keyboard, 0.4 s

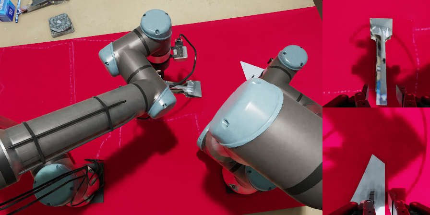R 378 928 343, 0 100 0, -98 0 -21, 26. L -15 801 364, 0 100 0, 7 0 -100, 51. Camera 945, -1 95 30, 100 1 0

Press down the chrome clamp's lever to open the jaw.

R> x26 L> x41
